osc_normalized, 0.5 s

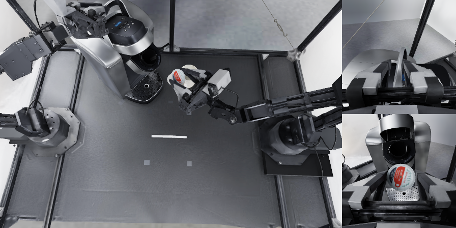R 131 -21 280, 62 78 -6, 78 -62 -9, 49. L 275 202 401, 84 -47 -28, -45 -88 15, 20. Camera -216 -1 866, 35 0 -94, 3 -100 2

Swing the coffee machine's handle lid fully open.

[0.052, 0.069, 0.027, -0.002, -0.164, 0.064, -0.30, 0.000, 0.000, 0.000, 0.000, 0.000, 0.000, 0.34]
